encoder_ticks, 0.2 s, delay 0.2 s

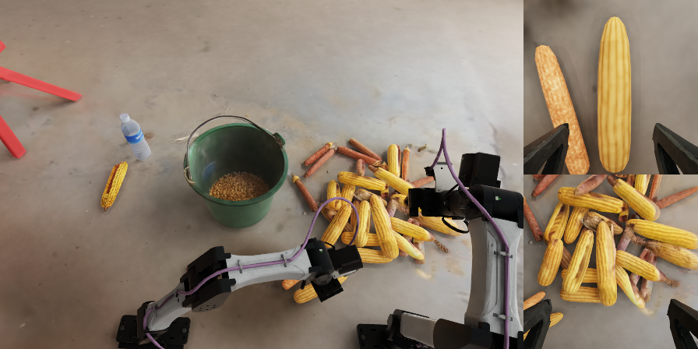R joints -12 75 92 -78 -7 -12, 284 -380 308, 49 2 -87, 3 -100 -1, 90. L joints -75 130 114 -60 -2 -10, 138 -141 88, 10 -21 -97, -90 -43 0, 64. Camera -114 30 1004, 56 2 -83, 3 -100 0
1908,2901,3091,1163,1968,1916,90,1199,3531,3342,1367,2024,1935,64

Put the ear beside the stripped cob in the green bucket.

1908,2901,3091,1164,1968,1916,90,1200,3606,3338,1447,2025,1936,63
